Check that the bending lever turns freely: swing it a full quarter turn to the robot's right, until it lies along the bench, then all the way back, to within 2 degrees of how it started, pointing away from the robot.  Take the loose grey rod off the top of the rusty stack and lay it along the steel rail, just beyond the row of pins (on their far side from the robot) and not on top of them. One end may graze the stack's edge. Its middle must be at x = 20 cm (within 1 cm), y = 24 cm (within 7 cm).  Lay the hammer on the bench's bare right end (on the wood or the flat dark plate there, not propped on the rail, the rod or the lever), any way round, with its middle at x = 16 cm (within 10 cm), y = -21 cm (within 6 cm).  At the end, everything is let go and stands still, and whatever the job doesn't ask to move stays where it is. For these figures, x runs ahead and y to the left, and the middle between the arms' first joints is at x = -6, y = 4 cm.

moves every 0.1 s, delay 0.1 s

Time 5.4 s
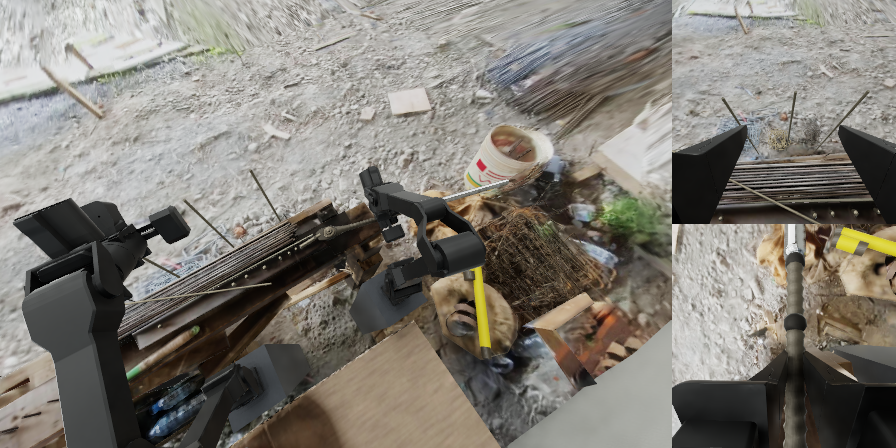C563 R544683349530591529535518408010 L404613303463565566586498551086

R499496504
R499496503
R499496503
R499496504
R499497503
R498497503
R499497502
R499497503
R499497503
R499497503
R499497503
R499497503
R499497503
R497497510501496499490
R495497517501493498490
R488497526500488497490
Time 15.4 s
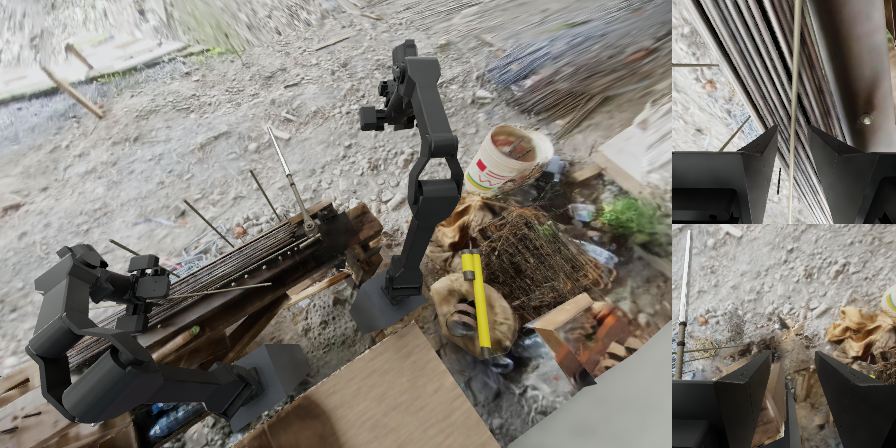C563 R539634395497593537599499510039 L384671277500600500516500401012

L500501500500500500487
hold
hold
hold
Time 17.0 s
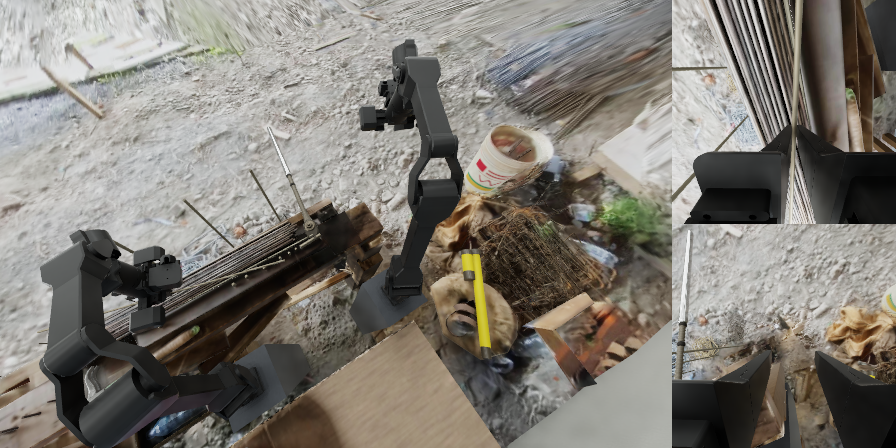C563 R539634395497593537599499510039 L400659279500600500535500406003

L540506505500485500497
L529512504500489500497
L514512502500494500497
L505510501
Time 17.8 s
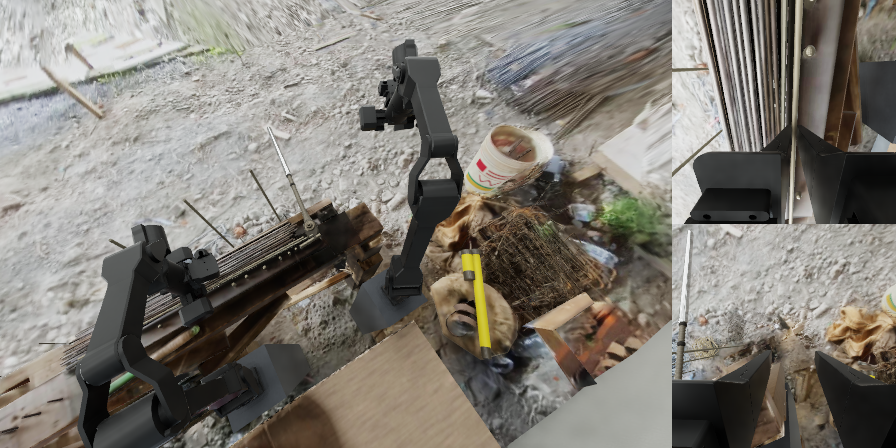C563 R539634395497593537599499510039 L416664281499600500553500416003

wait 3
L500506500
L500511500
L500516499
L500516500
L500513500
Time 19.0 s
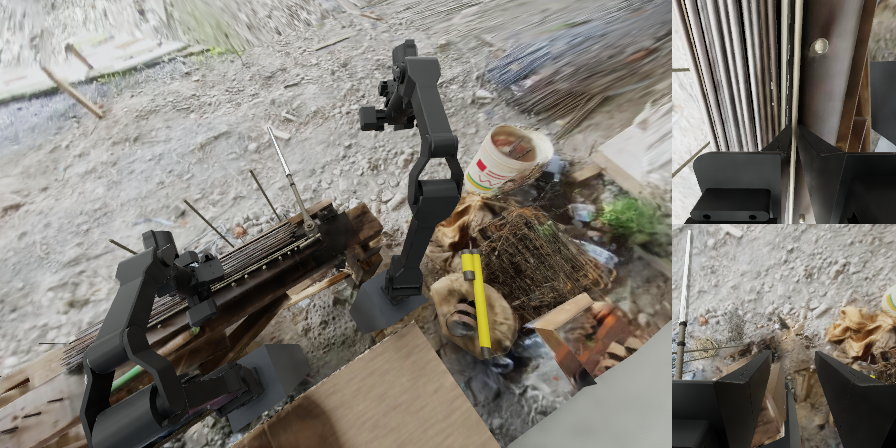C563 R539634395497593537599499510039 L416671282499600500553500415003

L500500499500500500512
L500500500500500500510
L499500502
hold
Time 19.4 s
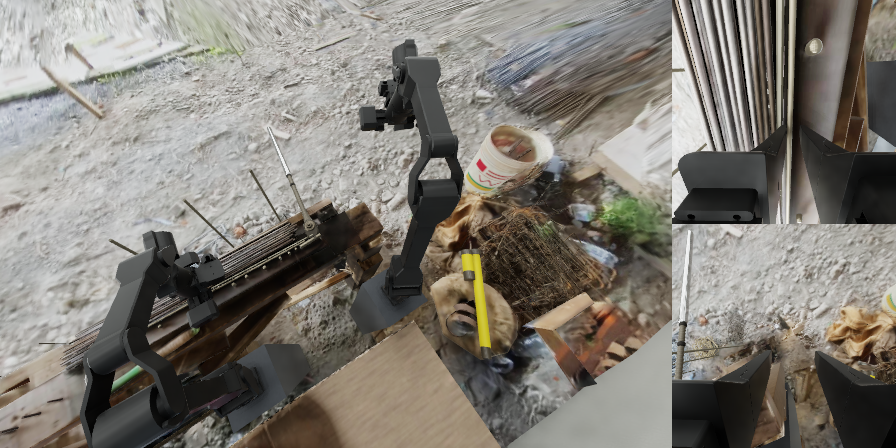C563 R539634395497593537599499510039 L416671281500600499553499415012

hold
L499492501
L499483501
L490473489501499499507
L482467476501498497507
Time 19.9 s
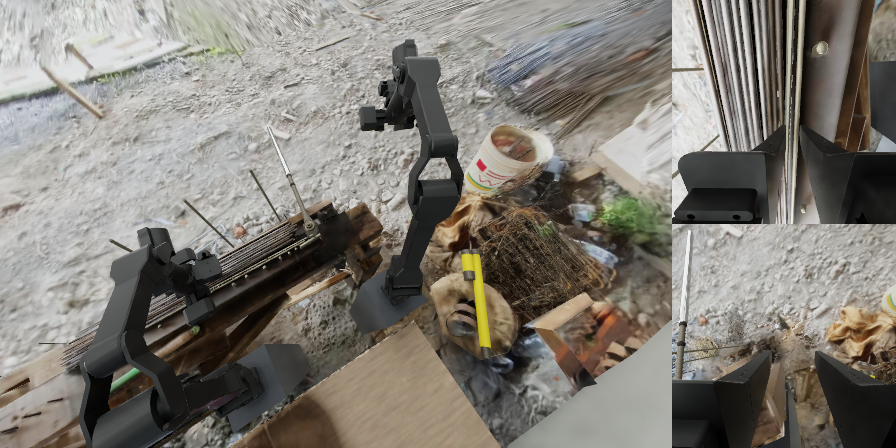C563 R539634395497593537599499510039 L414666281499600501554501416016

L468478460502498496513
L461491451502498495509
L456499446503497494515
L456499446503497494508
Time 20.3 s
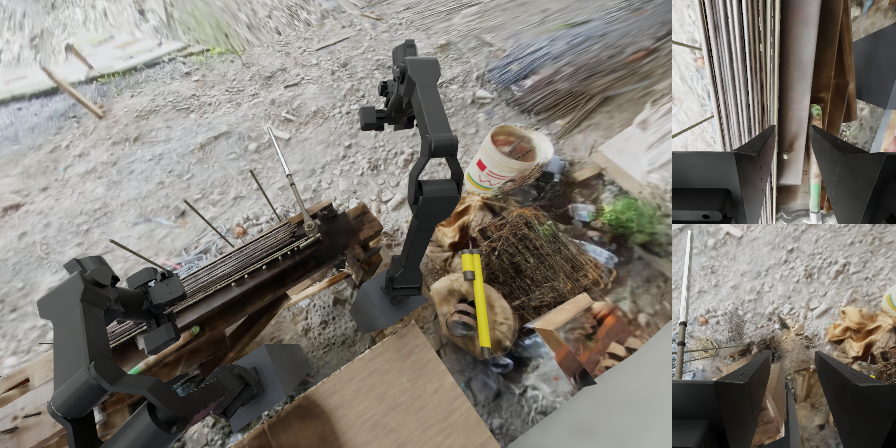C563 R539634395497593537599499510039 L399660263505600504557501418034

L456500446503496494516
L455500447503497494509
L456505451505498493509
L457510454506500492500
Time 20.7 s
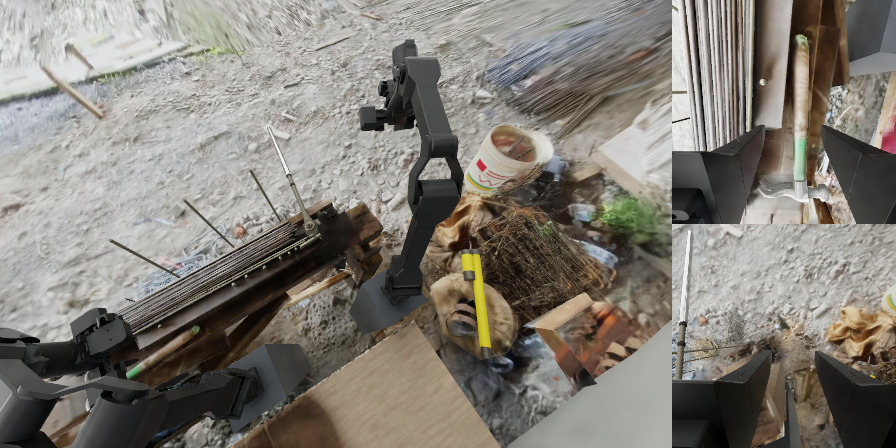C563 R539634395497593537599499510039 L383660244512599509561500421052

L465512465505500493500
L470511472504500494500
L481508484503500495500
L488505490502500497500
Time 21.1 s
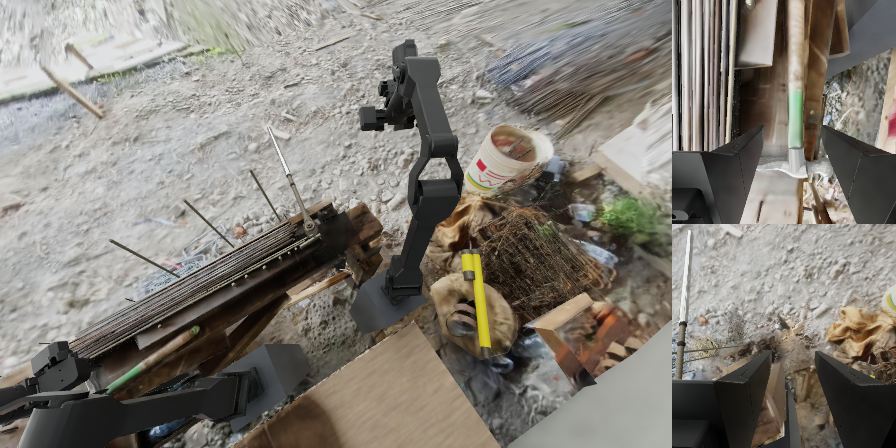C563 R539634395497593537599499510039 L369665230521597515561500421052

L496502496
hold
hold
hold
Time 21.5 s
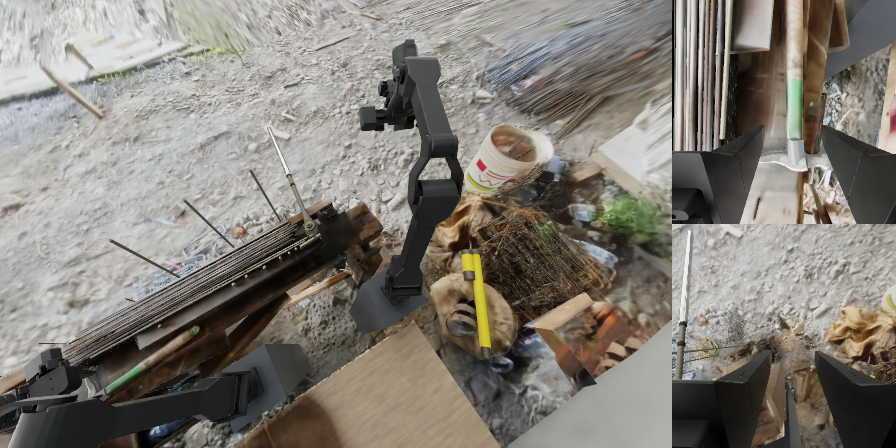C563 R539634395497593537599499510039 L367666228523596517561499421052

hold
L502506500
L504512500
L507523501501499500500
L508530502
L507529503
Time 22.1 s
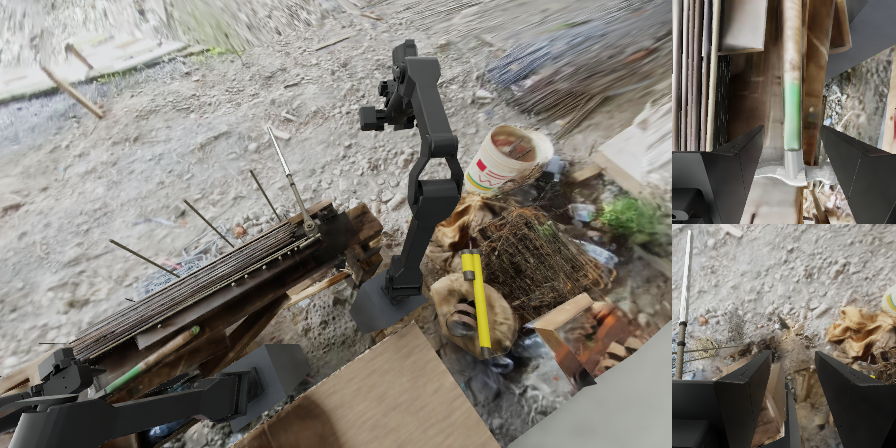C563 R539634395497593537599499510039 L369672229523596517561499421052

L504524502
L503517502
L502512501
L502506501500499500460
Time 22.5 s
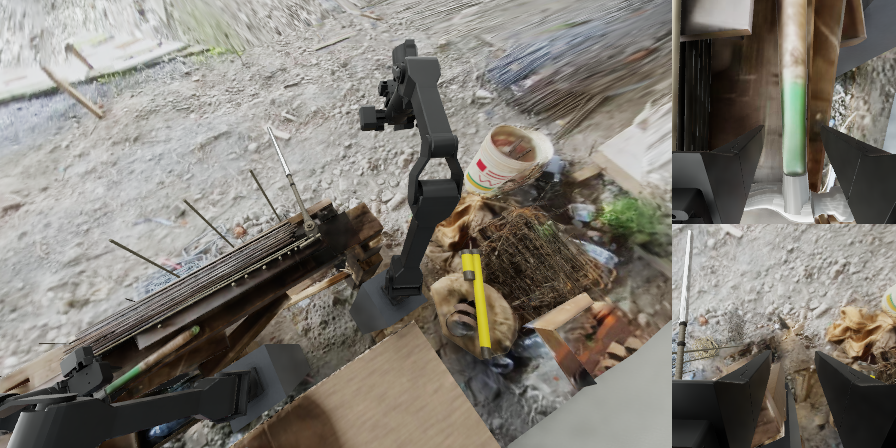C563 R539634395497593537599499510039 L371681229522596517561500421052

L501502501500500500460
L500500500500500500461
L500500500500500500479
L500500500500500500481
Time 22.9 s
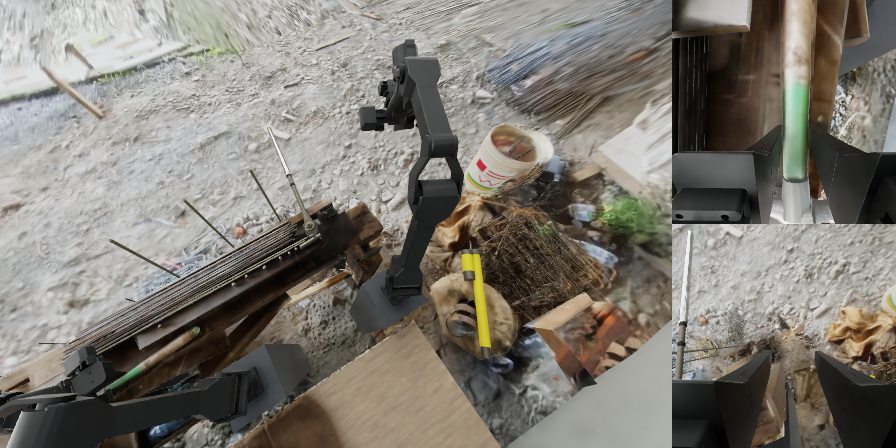C563 R539634395497593537599499510039 L371682230522596518562500421020

L500500500500500500481
L500500500500500500481
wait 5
L502494497
L505489493
L507470496
L507454500
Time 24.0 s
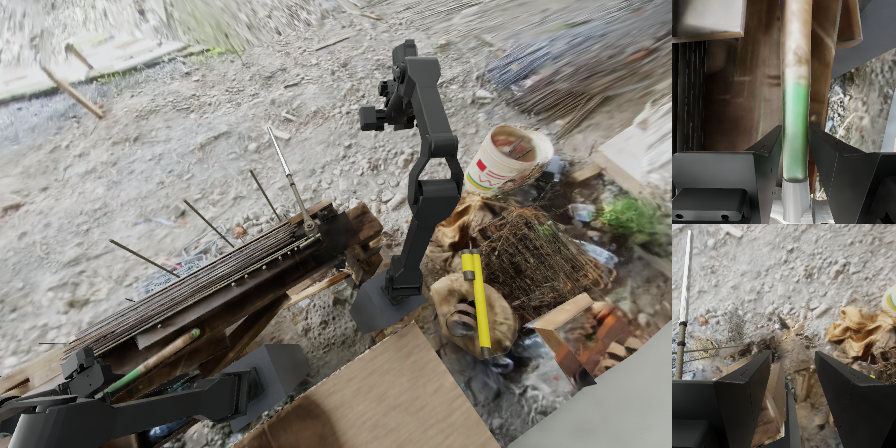C563 R539634395497593537599499510039 L372679228523596517562500421020

L510448518
L514450532
L517470554501502500490
L518488566501503500490
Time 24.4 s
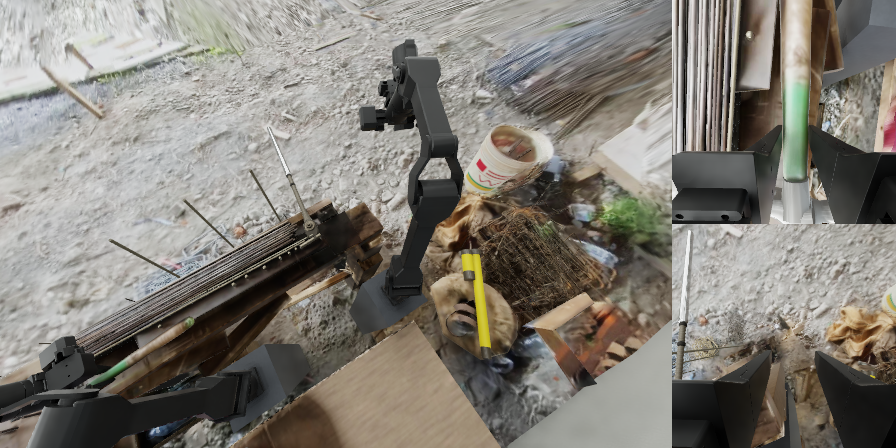C563 R539634395497593537599499510039 L378659239523596517561499420020

L524499571500503499490
L526498569500502500490
L535498564501502500490
L541498561
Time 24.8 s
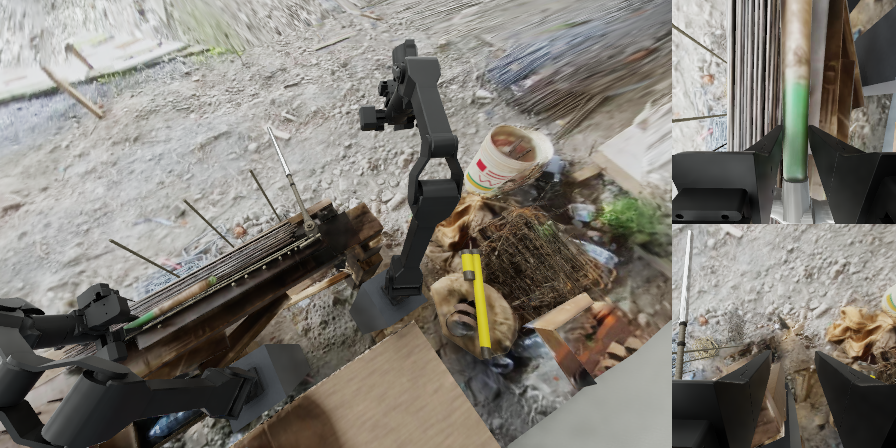C563 R539634395497593537599499510039 L387659267523596516557499418020

L550498555
L555498550
L560498544
L562497540
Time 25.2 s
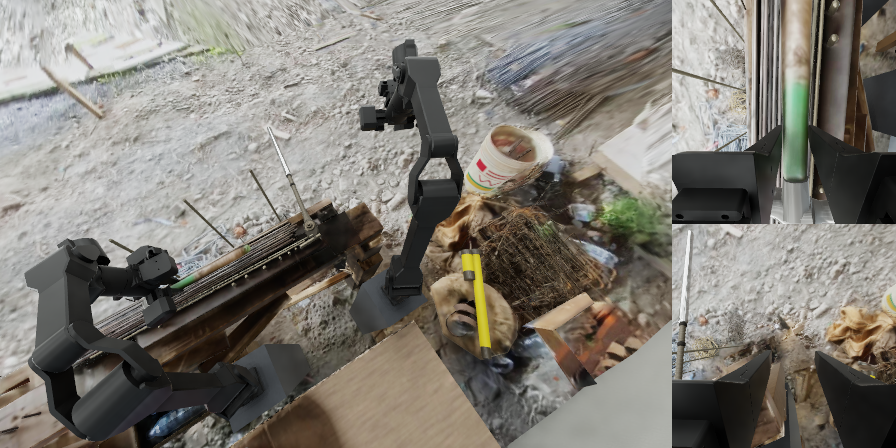C563 R539634395497593537599499510039 L409658288524596515557499418020

L564497538
L564498538
L564497538
L564497538
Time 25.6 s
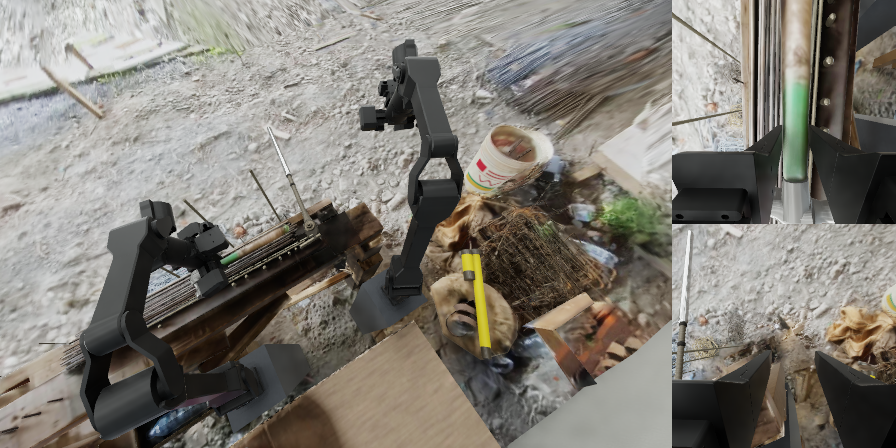C563 R539634395497593537599499510039 L431658301523596514557499418020

L565497536501500499490
L566498534
L567498532
L568498530
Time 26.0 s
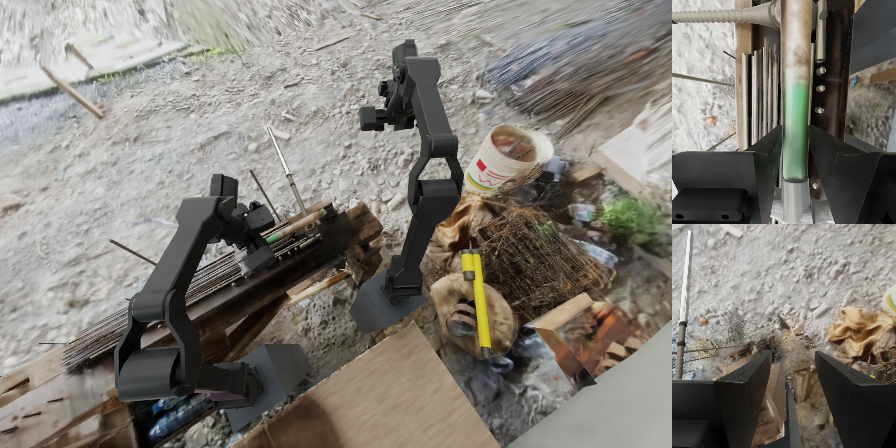C563 R539634395497593537599499510039 L457658315523596514557498418020

L570498527502500499490
L571498525
L572499522
L572499519502500499490
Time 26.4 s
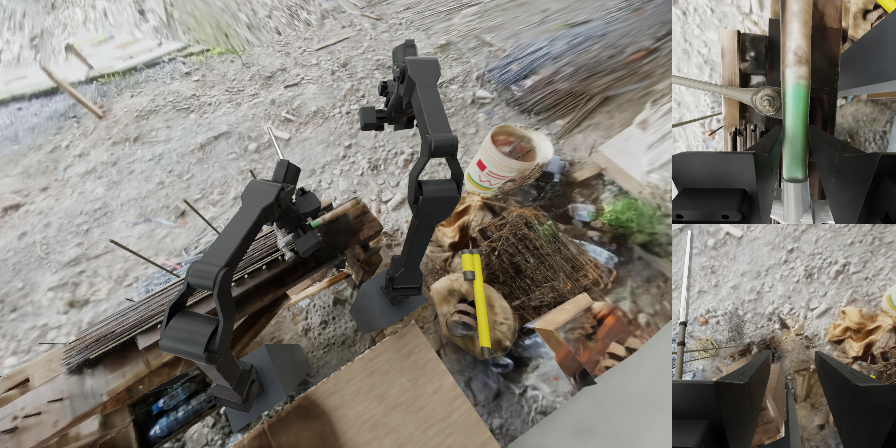C563 R539634395497593537599499510039 L484659325523596515556499417020

L571500517
L572500517501499498490
L554517513
L537534508500500500490
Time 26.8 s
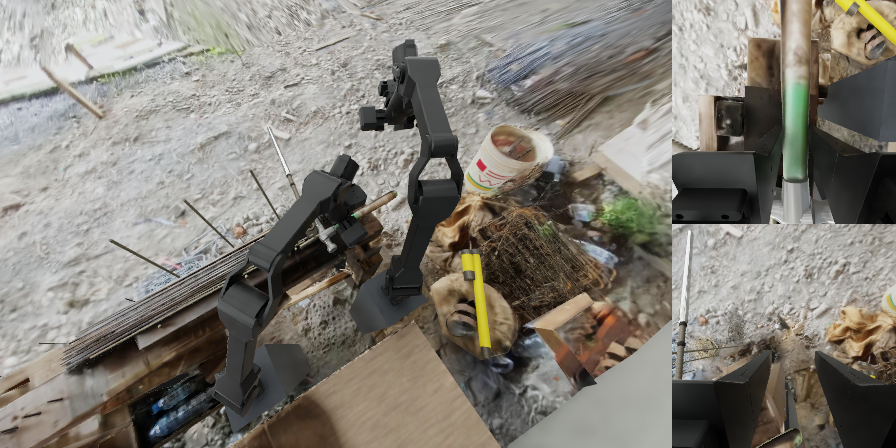C563 R539634395497593537599499510039 L515662332524596516557499418020

L515542504
L504538502500500501490
L499527501
L500518501
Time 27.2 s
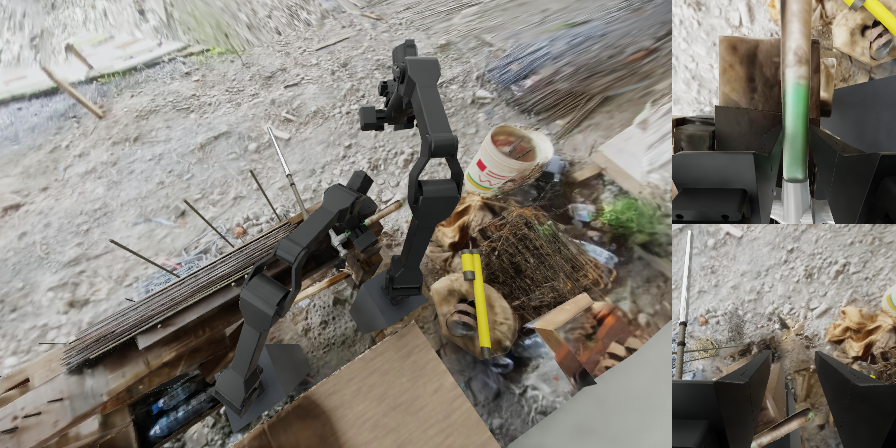C563 R539634395497593537599499510039 L518677333522596514557499418020

L501511501
L501508501
L501504501
L500502500
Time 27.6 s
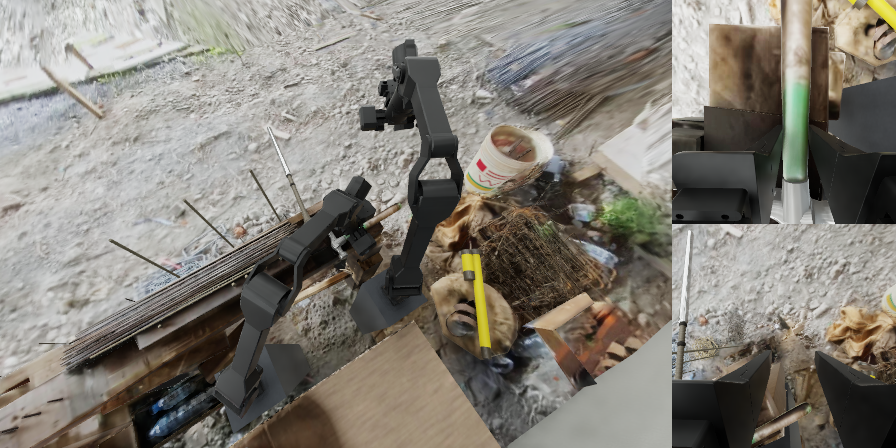C563 R539634395497593537599499510039 L518681333523596516557500418020

L500501500500500500514
L500502500499500500512
L500502500499500500511
hold
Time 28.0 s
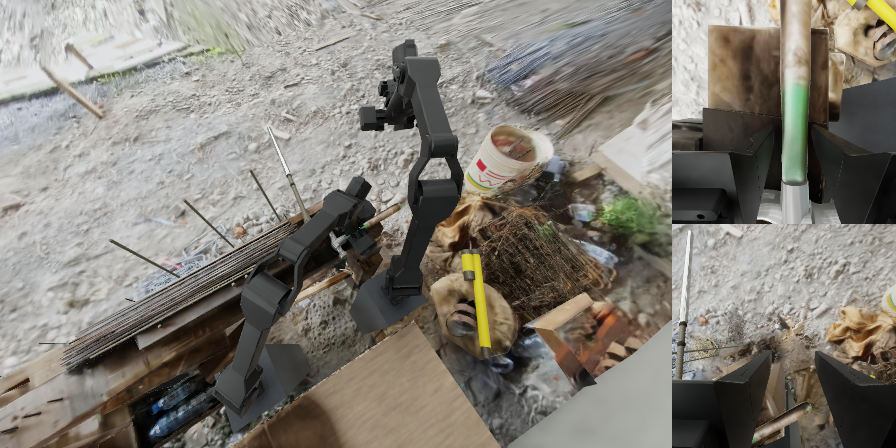C563 R539634395497593537599499510039 L518682333523596516557500418031

hold
hold
hold
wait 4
L500499499500500500513
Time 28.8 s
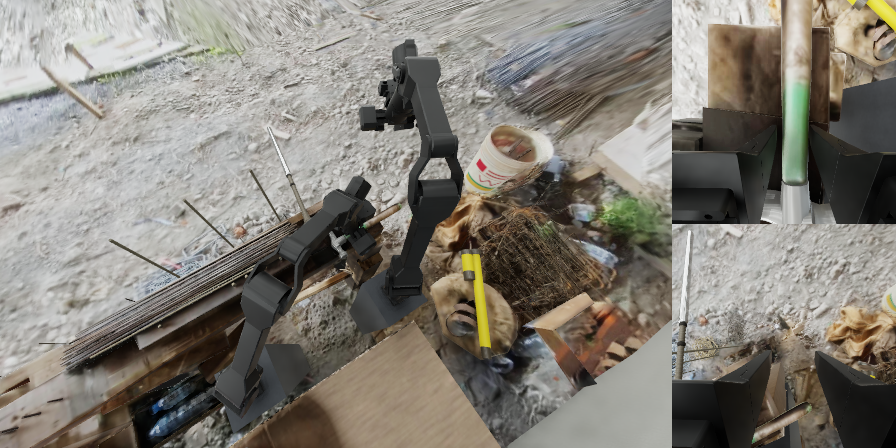C563 R539634395497593537599499510039 L518682333523596515557500418030

L500498499500500500513
L498492498500500500507
L496485498
L492469495500500500506
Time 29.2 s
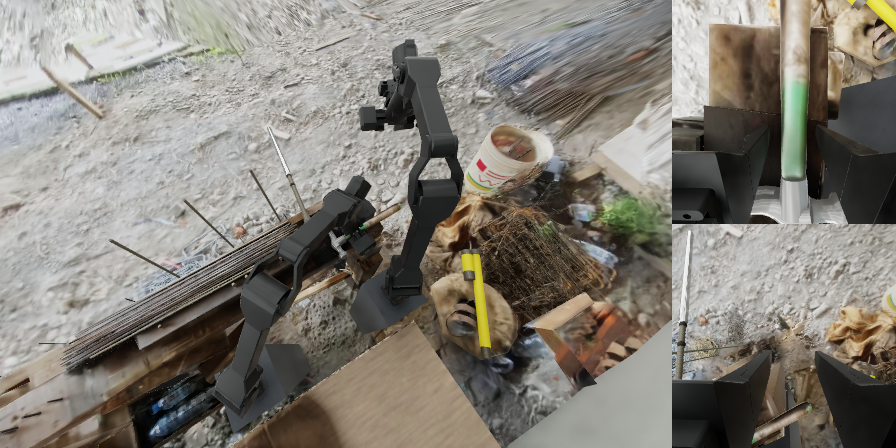C563 R539634395497593537599499510039 L517679332523596515557499418043

L489456493500500500506
L489456493501500500505
L491462493
L494475495
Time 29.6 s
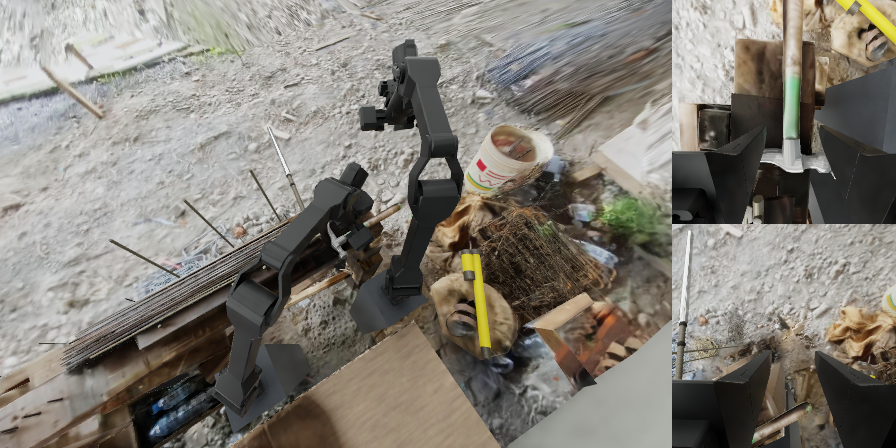C563 R539634395497593537599499510039 L514665330523596515557500418050

L496483497
L498493499
L500498500
L501499500
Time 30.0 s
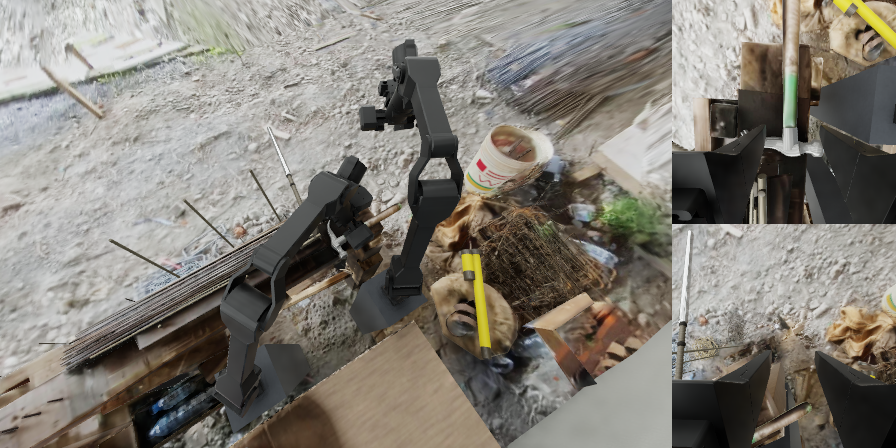C563 R539634395497593537599499510039 L512659329522596516557500418050

hold
hold
hold
hold
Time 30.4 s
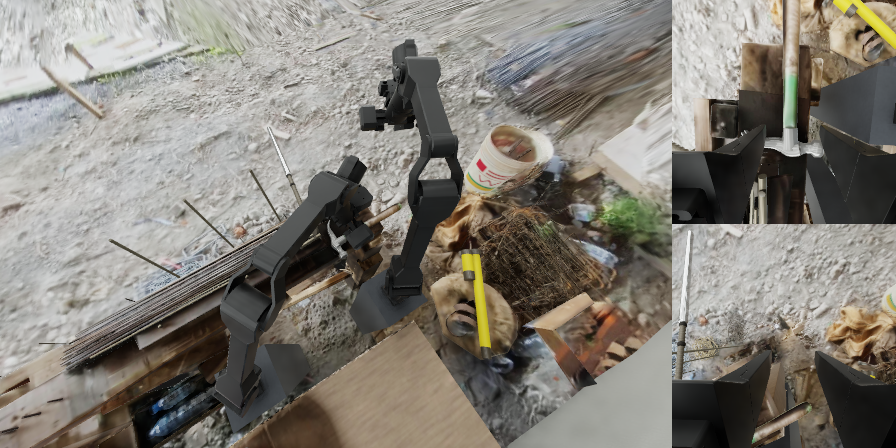C563 R539634395497593537599499510039 L512659329523596516557500418050

hold
hold
hold
hold
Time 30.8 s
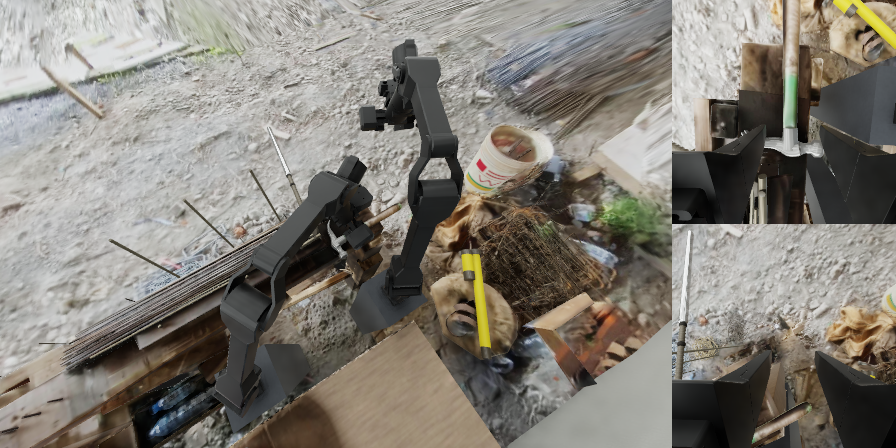C563 R539634395497593537599499510039 L512659329523596516557500418050

hold
hold
hold
hold
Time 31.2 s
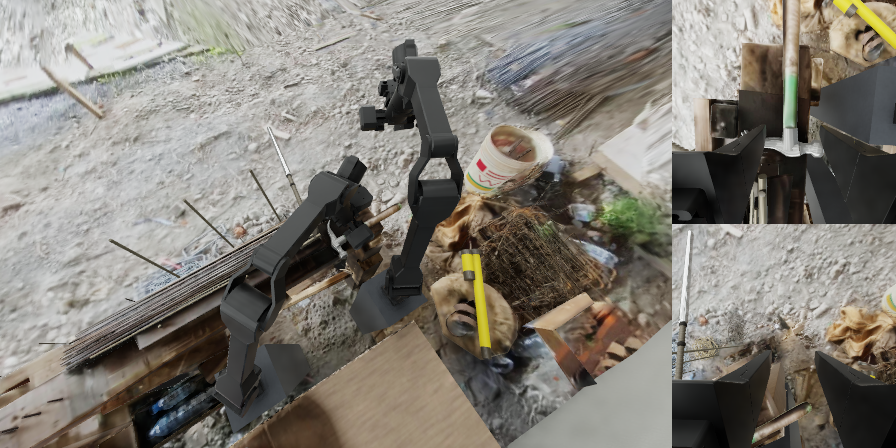C563 R539634395497593537599499510039 L512659329523596516557500418050

done
